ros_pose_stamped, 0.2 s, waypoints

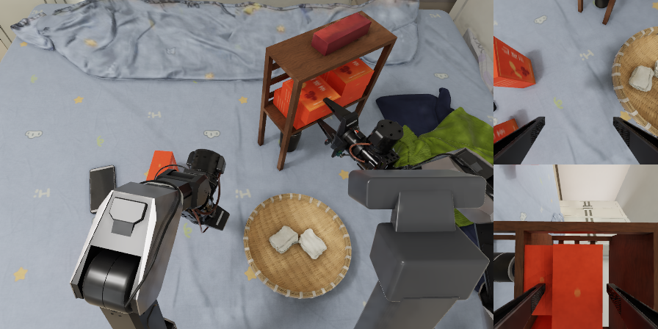R 537 -43 265, 86 51 0, -1 0 100, 71. L 299 263 165, 19 -3 -98, -43 -90 -5, 80. Camera 0 194 876, 53 -4 -85, -4 -100 2
right_pose: {position: {x: 0.5369, y: -0.0427, z: 0.2645}, orientation: {x: 0.347, y: 0.614, z: 0.615, w: 0.352}}
right_gripper: {position: 0.0708}
left_pose: {position: {x: 0.2987, y: 0.2630, z: 0.1647}, orientation: {x: -0.970, y: 0.221, z: -0.097, w: 0.004}}
left_gripper: {position: 0.0801}

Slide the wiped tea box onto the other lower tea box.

right_pose: {position: {x: 0.5264, y: -0.0481, z: 0.2627}, orientation: {x: 0.349, y: 0.613, z: 0.613, w: 0.355}}
right_gripper: {position: 0.0717}
left_pose: {position: {x: 0.2984, y: 0.2934, z: 0.1708}, orientation: {x: -0.976, y: 0.183, z: -0.118, w: 0.004}}
left_gripper: {position: 0.0808}
